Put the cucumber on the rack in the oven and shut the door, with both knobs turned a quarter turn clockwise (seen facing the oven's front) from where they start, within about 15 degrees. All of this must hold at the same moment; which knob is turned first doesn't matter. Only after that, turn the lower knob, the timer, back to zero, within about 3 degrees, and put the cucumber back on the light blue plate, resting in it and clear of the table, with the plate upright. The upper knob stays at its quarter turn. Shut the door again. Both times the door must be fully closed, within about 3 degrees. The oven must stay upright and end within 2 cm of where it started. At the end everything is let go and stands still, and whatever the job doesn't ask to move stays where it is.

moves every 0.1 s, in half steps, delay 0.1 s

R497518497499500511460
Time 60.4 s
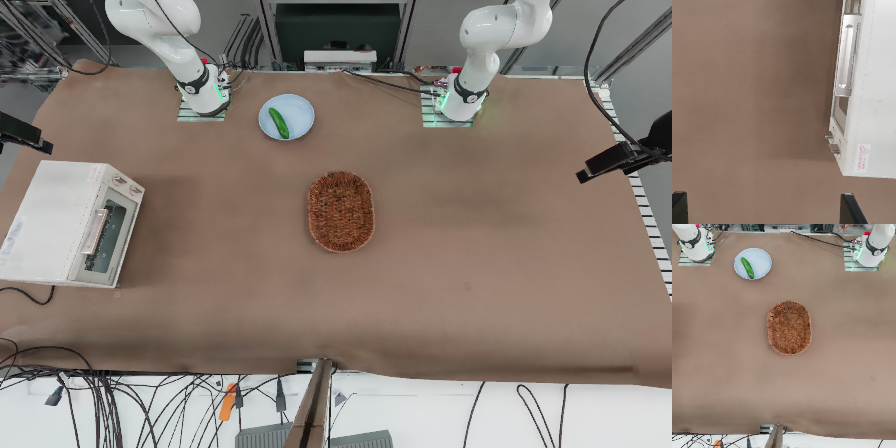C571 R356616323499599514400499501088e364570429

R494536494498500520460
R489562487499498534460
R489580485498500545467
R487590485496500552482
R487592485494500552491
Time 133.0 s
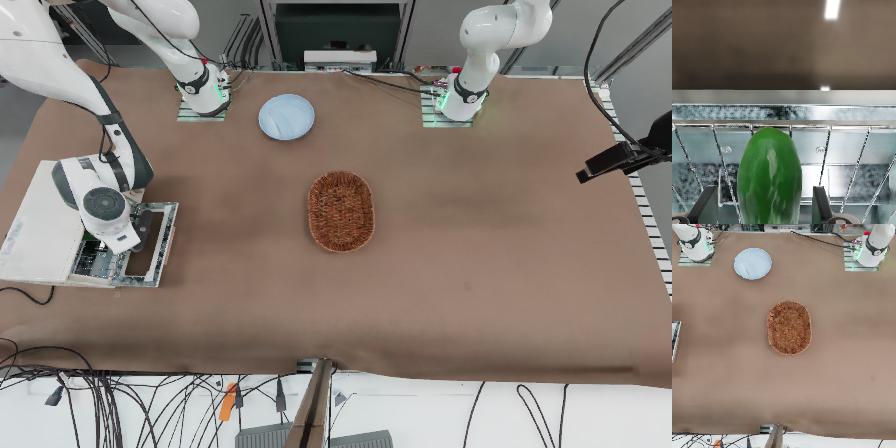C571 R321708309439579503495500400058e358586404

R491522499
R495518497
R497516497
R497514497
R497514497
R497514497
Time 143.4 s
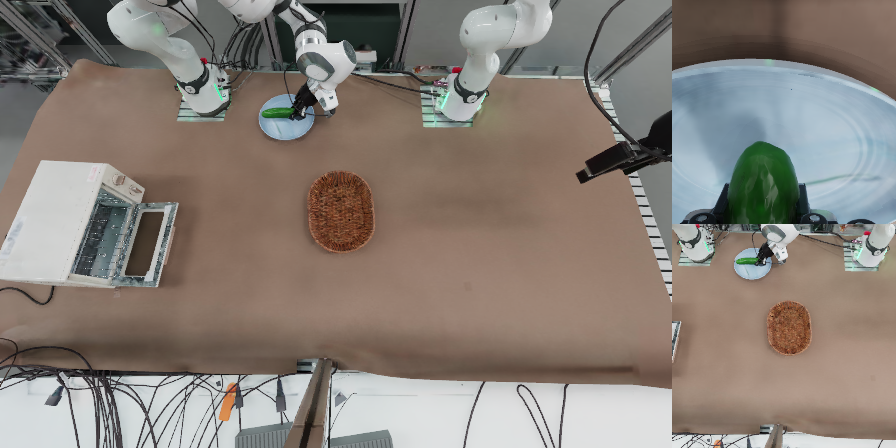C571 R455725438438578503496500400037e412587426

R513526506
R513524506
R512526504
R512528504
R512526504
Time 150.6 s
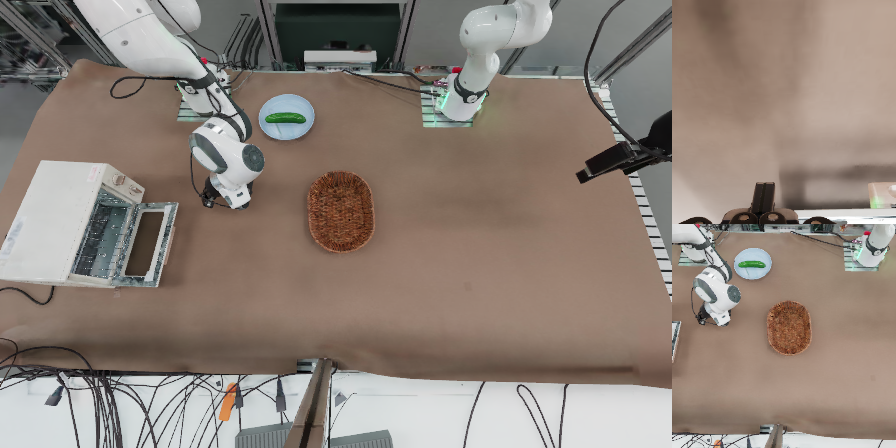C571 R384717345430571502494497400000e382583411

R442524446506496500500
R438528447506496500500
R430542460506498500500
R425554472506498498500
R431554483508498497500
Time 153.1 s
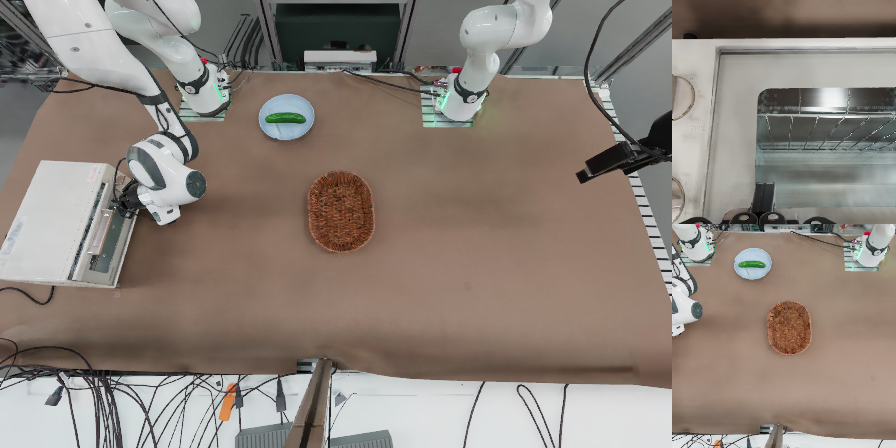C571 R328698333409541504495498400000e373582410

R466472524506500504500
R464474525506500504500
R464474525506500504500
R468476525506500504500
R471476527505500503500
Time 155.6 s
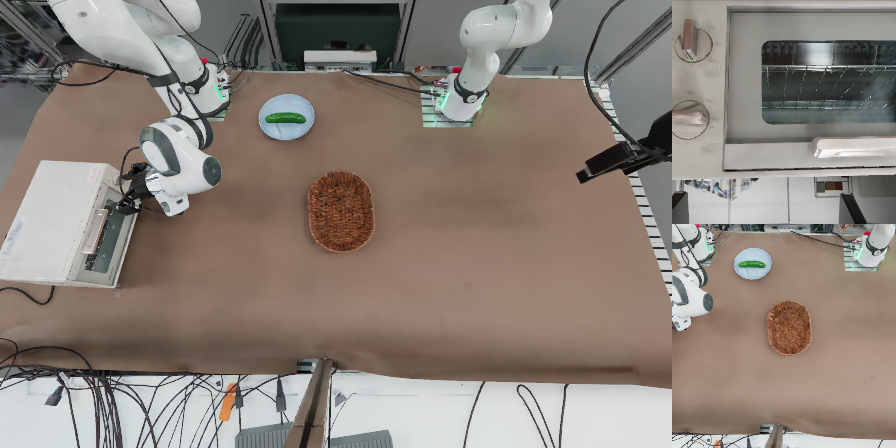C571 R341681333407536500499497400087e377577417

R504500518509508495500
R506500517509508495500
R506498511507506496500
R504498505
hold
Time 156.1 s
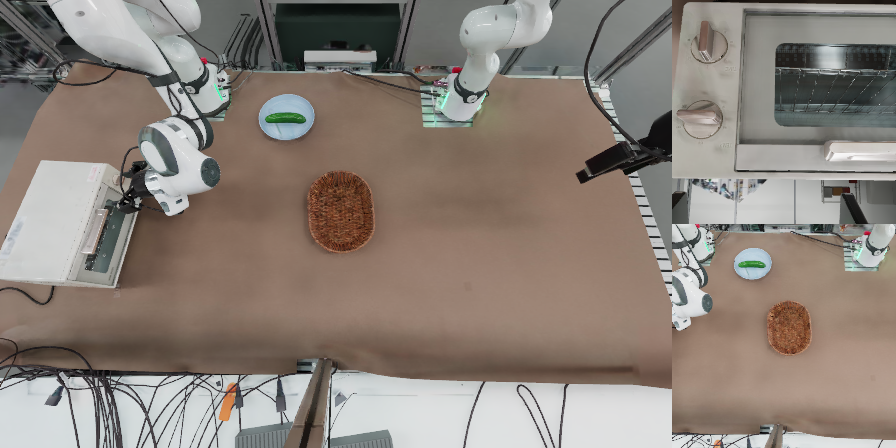C571 R341682335407537504496500400088e377577417

hold
hold
hold
hold
hold
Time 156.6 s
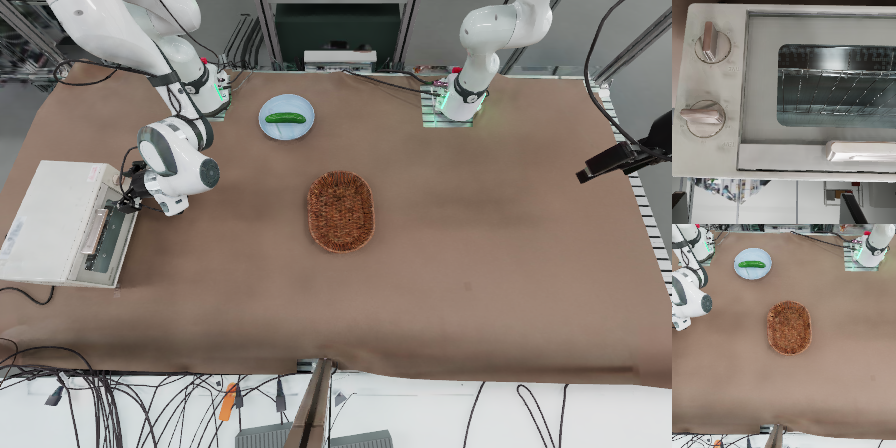C571 R341681335407538505495501400088e377577417

hold
hold
hold
hold
hold
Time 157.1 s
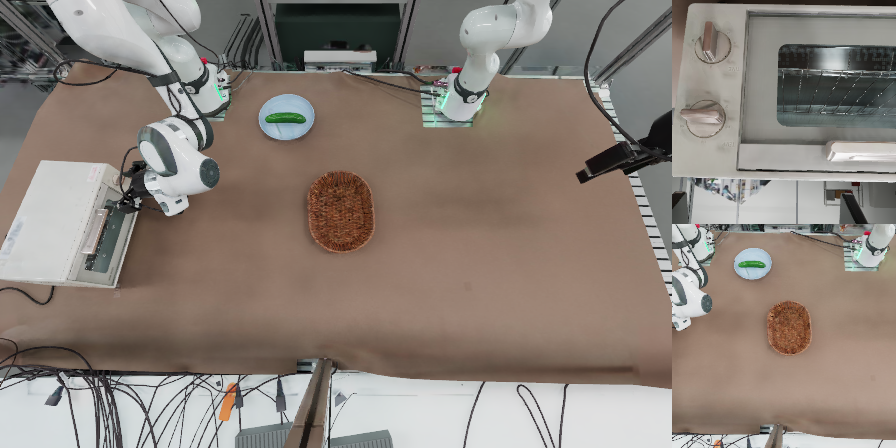C571 R341681335407538505495501400088e377577417

hold
hold
hold
hold
hold
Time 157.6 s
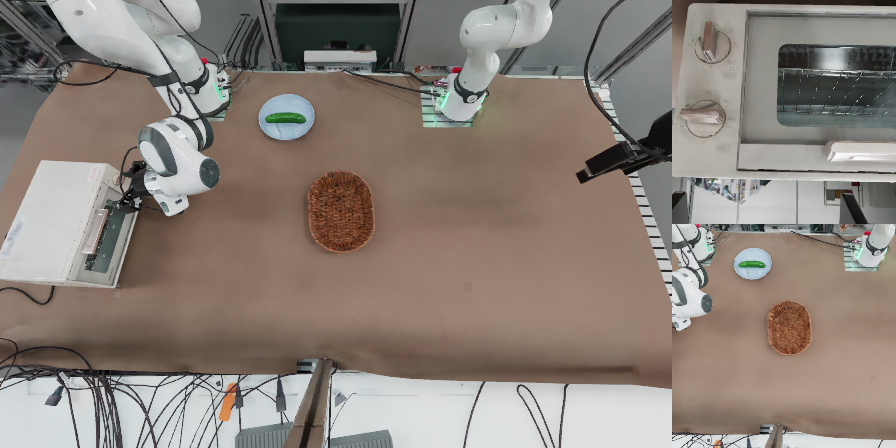C571 R341681335407538505495501400088e377577417

done
